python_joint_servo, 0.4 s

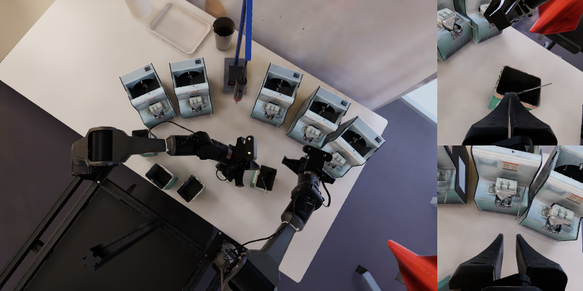R joints -7 94 -63 16 28 -32, 423 -344 163, 61 1 -79, 15 -98 11, 14. L joints -53 119 -95 -44 24 35, 304 -207 163, 23 -76 -61, -85 -47 26, 0. Camera 171 -138 989, 15 9 -98, 55 -84 1
right.servo_j([-0.127, 1.645, -1.099, 0.273, 0.492, -0.562])
right.gripper.move(0.014)
left.servo_j([-0.922, 2.082, -1.653, -0.771, 0.425, 0.603])
left.gripper.move(0.000)

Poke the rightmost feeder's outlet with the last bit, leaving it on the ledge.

right.servo_j([-0.183, 1.506, -1.035, 0.368, 0.709, -0.833])
right.gripper.move(0.015)
left.servo_j([-0.924, 2.116, -1.708, -0.759, 0.432, 0.588])
